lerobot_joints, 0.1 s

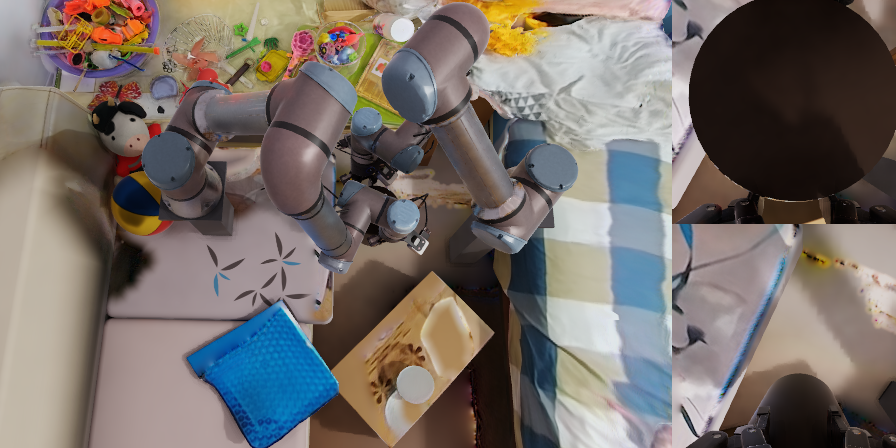R joints 142 -46 134 -169 -79 -154, 80 -26 489, -25 -2 -97, 42 -90 -9, 48. L joints -24 -44 117 -160 -87 39, -66 -98 497, 7 3 -100, 46 -89 1, 48. Camera -435 43 2004, 26 1 -97, 2 -100 0
{"right_j1.pos": 141.6, "right_j2.pos": -46.0, "right_j3.pos": 134.5, "right_j4.pos": -168.8, "right_j5.pos": -79.5, "right_j6.pos": -154.0, "right_grip.pos": 55, "left_j1.pos": -23.7, "left_j2.pos": -43.7, "left_j3.pos": 117.4, "left_j4.pos": -160.2, "left_j5.pos": -86.5, "left_j6.pos": 39.2, "left_grip.pos": 55}

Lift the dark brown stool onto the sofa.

{"right_j1.pos": 146.8, "right_j2.pos": -53.6, "right_j3.pos": 128.1, "right_j4.pos": -155.1, "right_j5.pos": -78.7, "right_j6.pos": -151.4, "right_grip.pos": 55, "left_j1.pos": -26.4, "left_j2.pos": -53.5, "left_j3.pos": 126.6, "left_j4.pos": -159.0, "left_j5.pos": -86.4, "left_j6.pos": 33.9, "left_grip.pos": 55}
